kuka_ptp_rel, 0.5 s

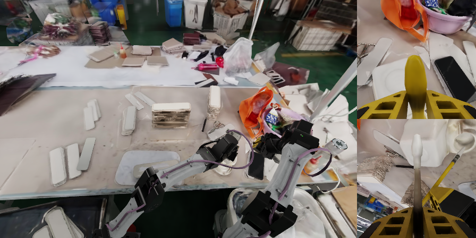R joints -35 103 117 -82 -33 87, 365 -371 287, 56 28 -78, -78 49 -38, 9. L joints -55 132 123 -18 -12 -13, 405 -291 217, 67 -59 -45, -62 -78 10, 16. Camera -56 -38 879, 68 3 -73, 7 -100 2

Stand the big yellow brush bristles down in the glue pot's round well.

R: GRIP(0.0)
L: PTP_REL {A1 1.55, A2 3.61, A3 1.96, A4 -1.81, A5 2.47, A6 -1.93}
L: GRIP(0.0)
